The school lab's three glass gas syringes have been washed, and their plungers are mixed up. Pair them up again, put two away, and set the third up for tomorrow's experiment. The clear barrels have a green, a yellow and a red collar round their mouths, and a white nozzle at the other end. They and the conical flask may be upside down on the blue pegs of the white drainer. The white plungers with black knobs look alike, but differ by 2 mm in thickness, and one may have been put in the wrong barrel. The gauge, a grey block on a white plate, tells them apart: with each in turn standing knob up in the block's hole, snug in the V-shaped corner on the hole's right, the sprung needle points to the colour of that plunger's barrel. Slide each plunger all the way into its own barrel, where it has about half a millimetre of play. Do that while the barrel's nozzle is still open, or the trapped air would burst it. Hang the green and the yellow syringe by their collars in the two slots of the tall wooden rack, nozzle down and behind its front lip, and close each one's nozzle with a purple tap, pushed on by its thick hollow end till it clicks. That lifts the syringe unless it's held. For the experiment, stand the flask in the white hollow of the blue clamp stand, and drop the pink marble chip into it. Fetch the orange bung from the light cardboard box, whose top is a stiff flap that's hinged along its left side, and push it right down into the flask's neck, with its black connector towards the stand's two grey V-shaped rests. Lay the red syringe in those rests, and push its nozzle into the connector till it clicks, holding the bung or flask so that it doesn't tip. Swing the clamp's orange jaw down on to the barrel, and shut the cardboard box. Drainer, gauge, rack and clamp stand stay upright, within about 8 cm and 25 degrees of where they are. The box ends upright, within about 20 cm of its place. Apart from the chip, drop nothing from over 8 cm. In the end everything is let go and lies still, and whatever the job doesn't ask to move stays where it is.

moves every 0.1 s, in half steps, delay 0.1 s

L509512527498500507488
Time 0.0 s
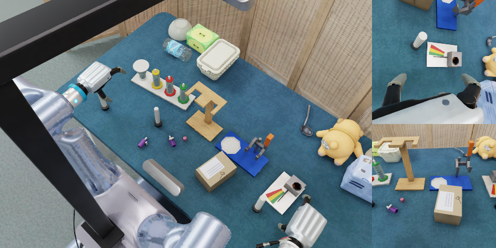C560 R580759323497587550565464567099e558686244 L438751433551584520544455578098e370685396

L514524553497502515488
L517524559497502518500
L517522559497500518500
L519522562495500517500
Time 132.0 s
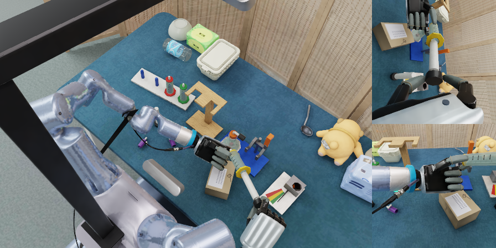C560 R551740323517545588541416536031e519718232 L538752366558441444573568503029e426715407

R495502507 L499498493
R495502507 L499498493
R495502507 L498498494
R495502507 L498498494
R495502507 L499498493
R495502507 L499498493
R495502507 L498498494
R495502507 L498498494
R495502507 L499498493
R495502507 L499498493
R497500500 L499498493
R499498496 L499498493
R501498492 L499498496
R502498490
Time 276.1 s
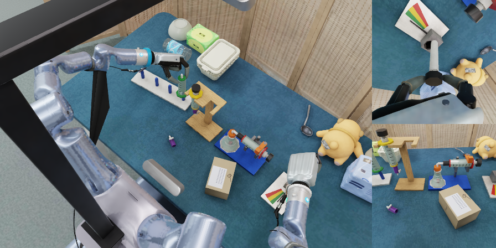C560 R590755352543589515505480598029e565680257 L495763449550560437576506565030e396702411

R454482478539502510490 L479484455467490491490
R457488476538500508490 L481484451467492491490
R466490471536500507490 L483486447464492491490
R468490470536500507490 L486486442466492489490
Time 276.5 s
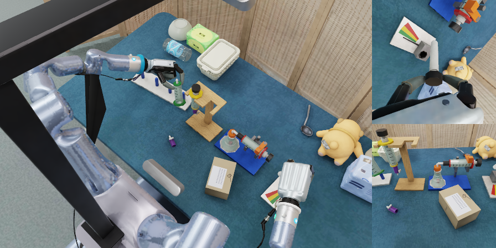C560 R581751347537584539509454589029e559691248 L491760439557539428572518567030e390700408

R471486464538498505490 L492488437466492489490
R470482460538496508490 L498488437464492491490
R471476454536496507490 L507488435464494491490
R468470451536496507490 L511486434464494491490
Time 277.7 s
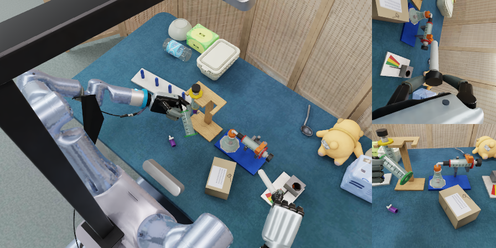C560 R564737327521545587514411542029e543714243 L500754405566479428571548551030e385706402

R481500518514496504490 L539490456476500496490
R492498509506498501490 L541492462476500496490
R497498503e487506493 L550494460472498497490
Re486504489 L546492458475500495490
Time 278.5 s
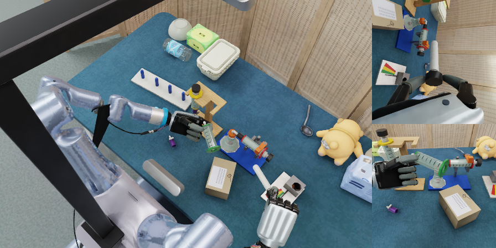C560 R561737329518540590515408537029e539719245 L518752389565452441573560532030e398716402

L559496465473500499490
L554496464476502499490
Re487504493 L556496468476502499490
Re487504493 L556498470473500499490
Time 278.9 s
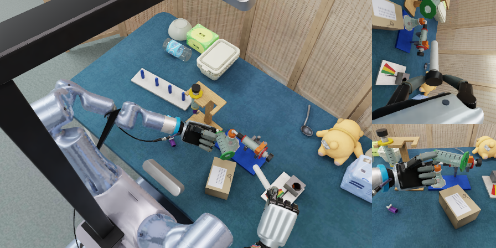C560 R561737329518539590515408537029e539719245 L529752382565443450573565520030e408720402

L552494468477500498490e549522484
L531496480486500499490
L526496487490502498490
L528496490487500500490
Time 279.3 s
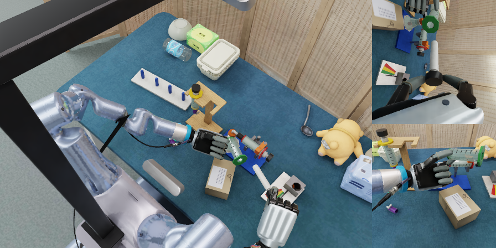C560 R561737329518539590515408537029e538719244 L537753378565436458573567511030e417723400

L527494483489500499490
L521496488489500499490
L517496496492500499490
L515494493493500498490
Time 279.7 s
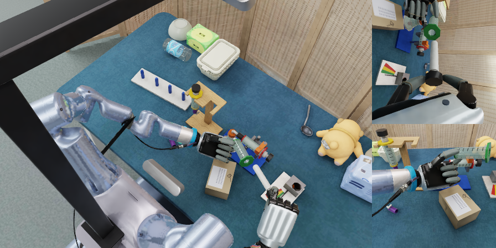C560 R561737329518539590515408537029e538719244 L542753376565434463573568506030e422724399

L515496493492500499490
Re489504496 L515496493492500499490
Re488504494 L513496494494500499490
L511494494
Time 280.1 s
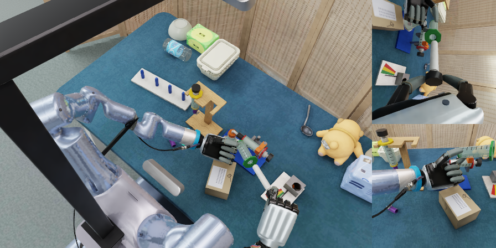C560 R561737329518539590515408537029e537719243 L544753374565432465573568504030e424724399

L506494498
L504496502
L503496500
L501496502
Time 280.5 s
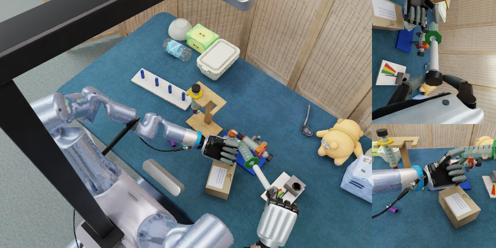C560 R561737329518539590515408537029e536719243 L545753374565432466573568503030e425724398

L501496502
L501496502
L501496502
hold
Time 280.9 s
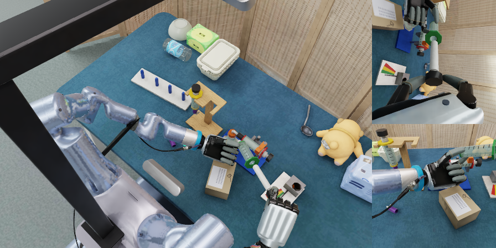C560 R561737329518539590515408537029e536720243 L545752374565432466573568503030e426724398

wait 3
R497508503503502500490
R492514506506504501490
R489516509507504499490
R492514509506504501490
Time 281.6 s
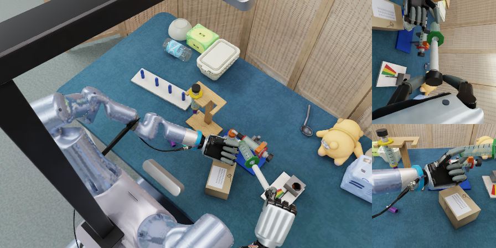C560 R560739330519538590516408535029e534722245 L545752374565432466573568503030e426724398

R495508507
R496502508
R498502510
R499502508
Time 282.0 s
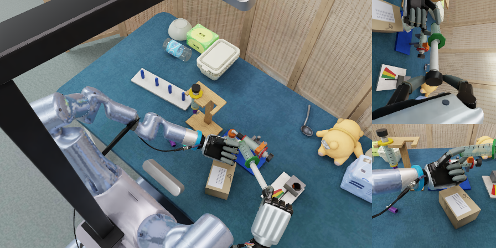C560 R559740331521536591517407533029e532725248 L545752374565432466573568503030e426724398

R498502510
R496504514
R496504514 L499500496
R496504508 L499500493
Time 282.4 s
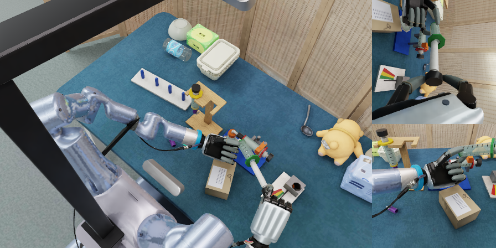C560 R559741333522535591517407532029e532726249 L546752375565432468573568503030e425724398

R495504507 L501498492
R497504505 L501498492
R497502505 L500498490
R497502505 L500498490
R497502505 L500498490
R497502505 L500498490
R497502505 L500498490
R497502505 L500498490
R495502504 L501498492
R495502504 L500498490
R495502504 L500498490
R495502504 L498498491
R497500497 L498498491
R499500493 L500498490
R500498490 L499498493
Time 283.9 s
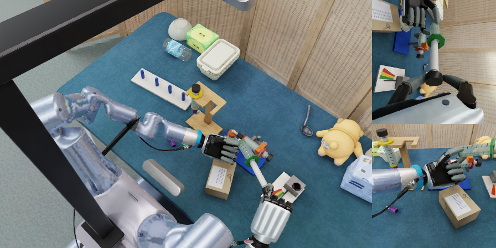C560 R559741333521536591517407532029e532726249 L546752375565432467573568503030e425724398

R501496486 L499498496
R503496485
R506496485
R504498489 L501502507
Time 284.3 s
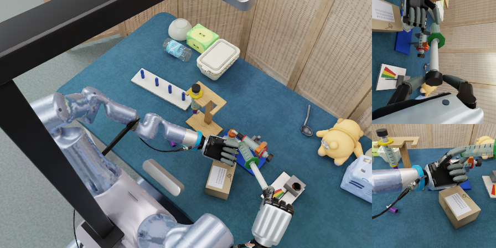C560 R559740331520536591517407533029e532725247 L545752373564431466574568502030e426725398

R502498493 L501502507
R502498496 L501502507
R502498496 L501502507
R502500496 L501502504
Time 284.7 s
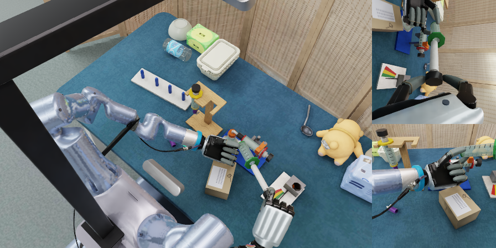C560 R559740330520536591517407533029e532725247 L545752373564431466574568502030e426725398

R502500496
hold
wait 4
R499500508
R499502514
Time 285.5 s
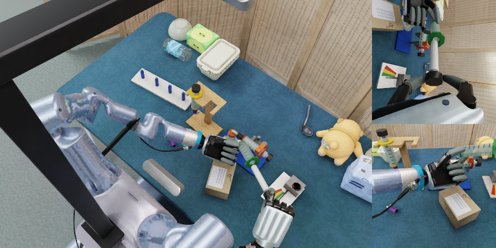C560 R559740330521536591517407533029e533724247 L545752374565431466573568503030e426725398

R497502513
R497502513
R497504515
R499502511
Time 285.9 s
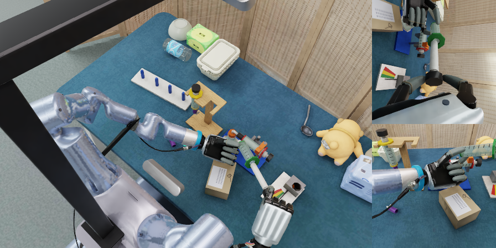C560 R559740332521536591517407533029e533725248 L545752374565431467573568503030e426725398

R496502511
R494504515
R496504514
R496502511 L499498493
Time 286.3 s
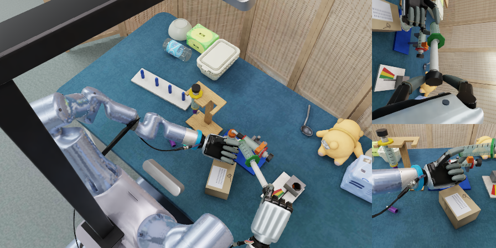C560 R559741333522536591517407532029e532726249 L546752375565432467573568503030e426725398

R495502509 L499498493
R493502508 L498498491
R495502507 L498496491
R495502507 L498496491
R495502507 L498498491
R495502507 L501498492
R495502507 L501498492
R495502507 L500498490
R495502507 L500498490
R495502507 L500498490
R495502507 L500498490
R496500498 L500498490
R499498493 L500498490
R500498490 L499498493
R501496489 L499498496
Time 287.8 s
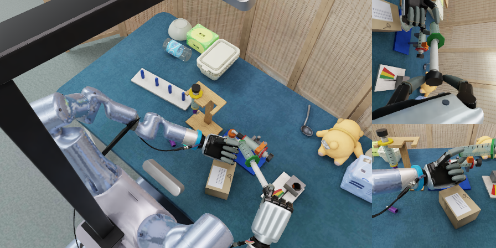C560 R559740332521536591517407533029e533725248 L545752374565432467573568503030e426725398

R503496487
R504496486
R502498490 L501502507
R501498494 L501502507
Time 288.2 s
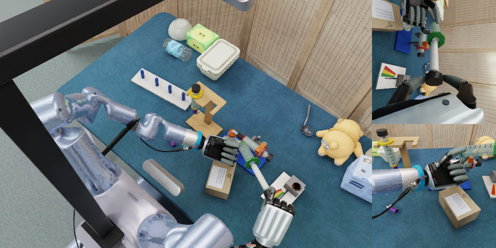C560 R560740330521536591517407533029e533724247 L545752373564431466574568502030e426725398

L501502507
L501502507
L499502506
L501500504
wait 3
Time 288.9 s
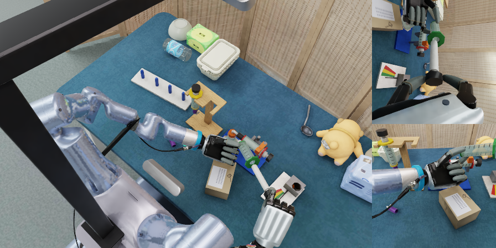C560 R560740330521536591517407533029e533724246 L546752374565431466573568503030e425724399

hold
R489492473499498498490 L491502495493500508490
R477486449495496497490 L481504489488502517490
R477486446495498497490 L479504486491502520490
R485490466 L487504493496502514490
R489496486497498500490 L485500484495502509490
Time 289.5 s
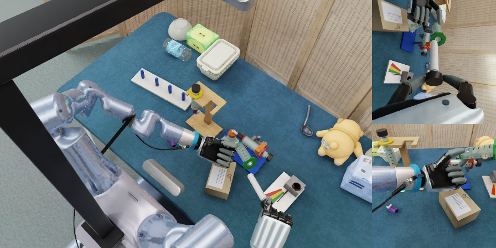C560 R556737321520538590515408535029e532720240 L543752372571436470566575497030e423721402

R490498498 L483500475496504511490
R493500501e484498487 L483498473495504509490
R493502501e482498487 L486500480496502508490
R497500500497502500490 L489500483498502507490
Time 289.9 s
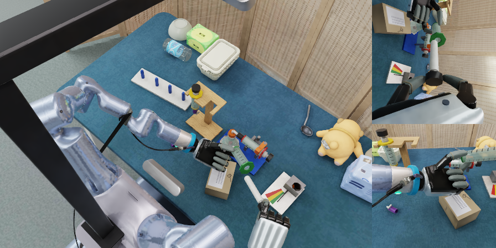C560 R554737320518539590514408537029e530719238 L540752368575440471561579494030e421719404

R496500501 L490500488498502504490
L491500489498502504490
R496502501 L490500488497502505490
L491500486497502505490
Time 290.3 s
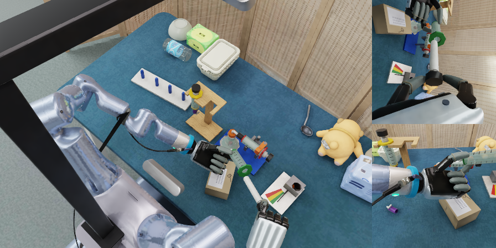C560 R553737320519540590514408537029e529718237 L538751366577442471558581492030e420718405

R497500503498498501490 L493500488
L497500493
Re489500496 L497500497
Re489502496
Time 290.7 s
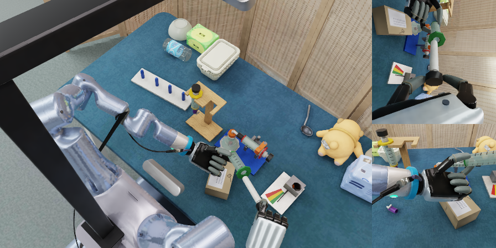C560 R552737320518540590515409538029e529718237 L537751364578444472556582490030e420717406

hold
hold
hold
R499500508
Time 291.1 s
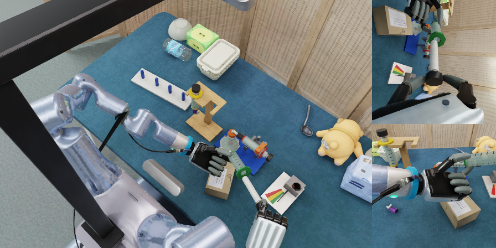C560 R552737320518541590515409538029e528718236 L537751364577444472556582490030e420717406

R500500516500502500490
R500502513
R499502511
R497504513
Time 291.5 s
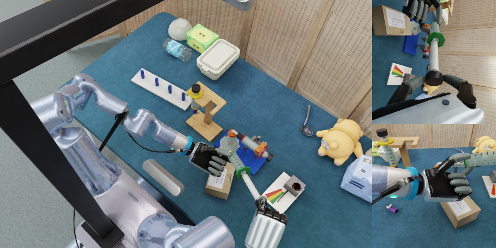C560 R552737322519541589515409538029e528719237 L537751364577444472556582490030e420718406

R498502510
R496504511
R493506513 L500498497
R494506512 L501498494
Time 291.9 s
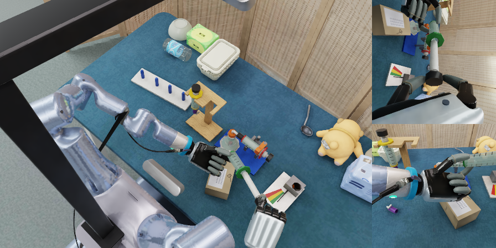C560 R552737324520540589515409538029e528719238 L537752365578444472556582491030e420717406

R495504509 L501496494
R498504504 L501496494
hold
hold
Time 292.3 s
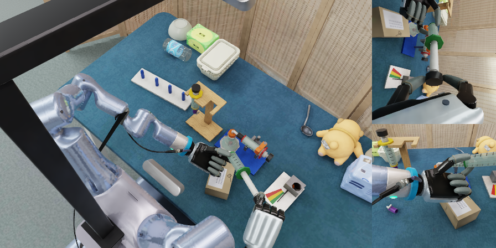C560 R551738325519540590515409538029e527720239 L537752364578444471556582490030e420718406

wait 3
R494510518
R486516534
R483518542
R481518546 L500496497
R478518546 L501494492
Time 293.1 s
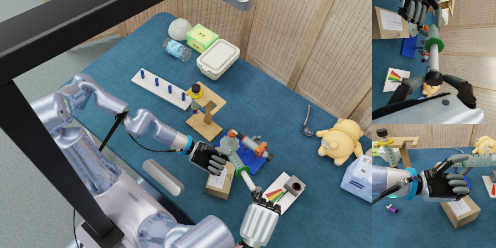C560 R550740331520540589515409538029e527724242 L537753365578444472556583491030e420718406

R480514539 L500494490
R487510528
R494506515
R497504513
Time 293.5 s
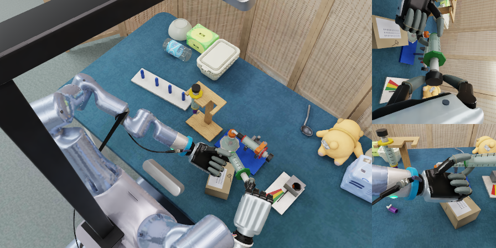C560 R547743338519540590515409538029e526727246 L537751364577444471556582490030e420718406

R496506514
R496506514
R496504511502502499490e510506515
R497504513e511506517
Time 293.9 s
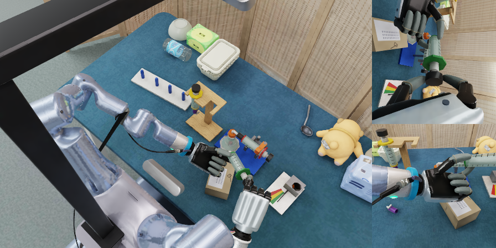C560 R546744340519540590515409538029e526729248 L537752364577444471556582490030e420718406

R497504513
R498504510
R498502507
R498500504
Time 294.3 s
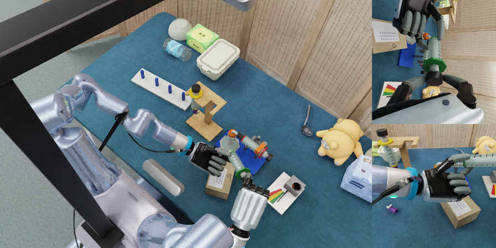C560 R545745342520540590515408537029e526730251 L537752364578444472556582491030e420718406

L499498496
L499498496
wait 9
R498500501498500501540
R498500501498500501540
R498500501500498500525
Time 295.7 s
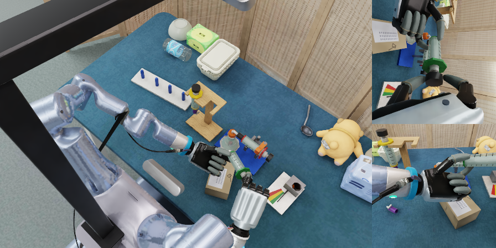C560 R545745343520540589515408537032e526730251 L537752364578444472556582491030e420718406

R502494496502500499508 L500510510
R500496497502500499505 L500508510
L501504507
L499504506
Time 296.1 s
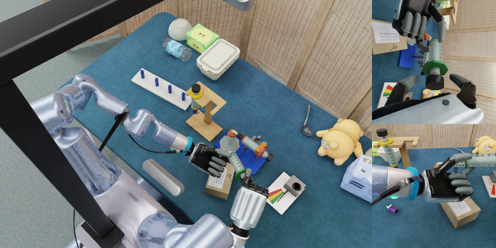C560 R545745343519540589515409538056e527730251 L537751363577443471556582490030e420718405

L501502504
R498490478500502503500
R494480458498502504500
R515492467486506514500
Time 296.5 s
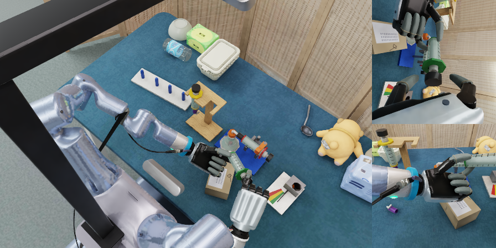C560 R545743340520540589516409537056e527728248 L537751364577444471556582490030e420718406

R537504488475508523500
R552512504472508525500
R556514512472510525500
R557512523472510525500
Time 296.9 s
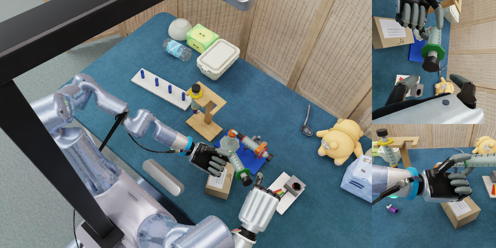C560 R552743339517556581532419549057e529719238 L537751364577444471556582490030e420718406

R556510532473508527500e534460485
R550506539472508525500
R543504547472508525500
R530502556473506527500
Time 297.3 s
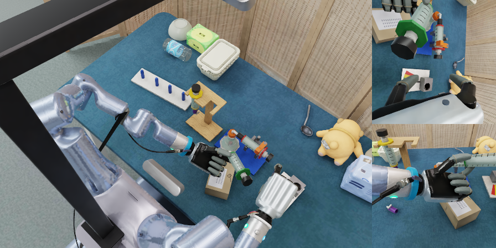C560 R564745346512575566549438561057e535712236 L537751364577444471556582490030e420718406

R522500559473506527500
R508494563476508527500
R499492565477508529500
R491492562476510527500
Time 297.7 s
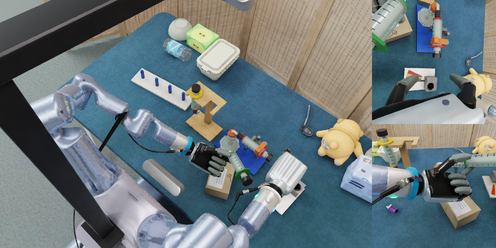C560 R570745357503589546561461569057e543714246 L537751364577444471556582490030e420718406

R490492557472512523500
R480494552471512521500
R475492546471510521500
R472494535469512520500
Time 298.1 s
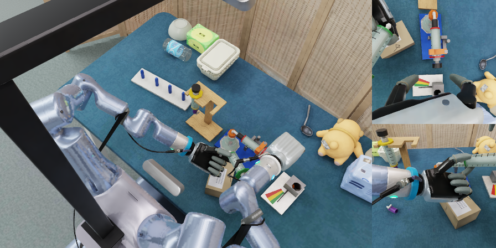C560 R568744368492596527571486569057e557712274 L537751364577444471556582490030e420718406

R468494531468512518500
R464496522467512516500
R463496515469514515500
R461498506469514515500
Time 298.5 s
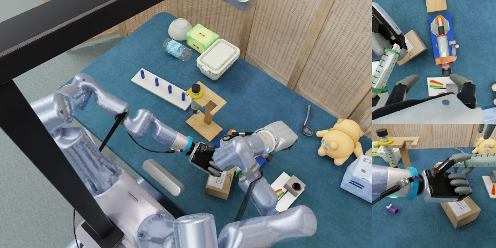C560 R562743373482598506578511562057e558705301 L537751364577444471556582490030e420718406

R460500499467514516500e476448581
R460502489467514516500e476448569
R465498482469514512500
R467500475469516512500
